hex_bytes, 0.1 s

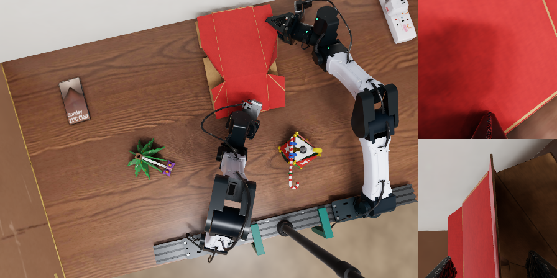R 208 934 511, -85 28 46, 33 94 5, 46. L 138 1020 225, 35 64 69, 90 -2 -43, 0. Camera 1043, 0 99 13, 100 0 0

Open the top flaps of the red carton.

8008008008008008007F18087FD804800800800FFF
